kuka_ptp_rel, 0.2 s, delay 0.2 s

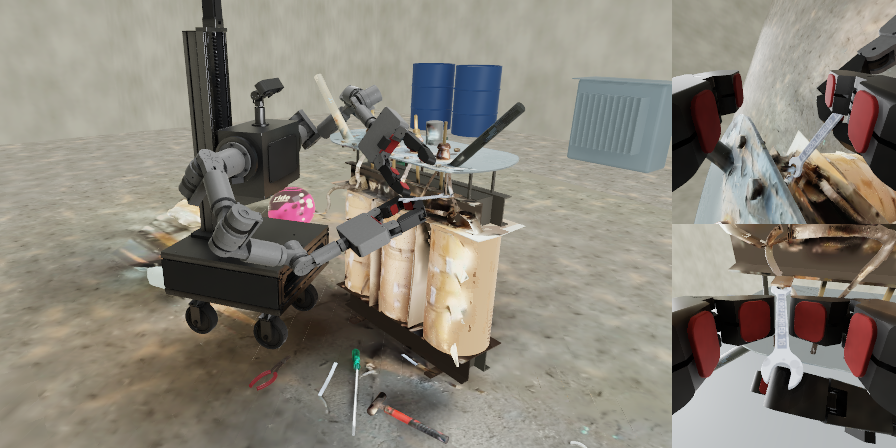R joints -37 50 0 -89 -102 47 -17, 666 -150 698, 70 62 37, -67 74 2, 2. L joints -40 98 25 -58 68 -26 -146, 649 -193 795, 66 -64 -39, -53 -3 -85, 106. Camera 945 -1737 1199, -32 88 -34, 94 34 0

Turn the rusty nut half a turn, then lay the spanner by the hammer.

R: GRIP(0.0)
L: PTP_REL {A1 0.00, A2 0.00, A3 0.05, A4 -0.06, A5 0.04, A6 0.03, A7 -0.06}
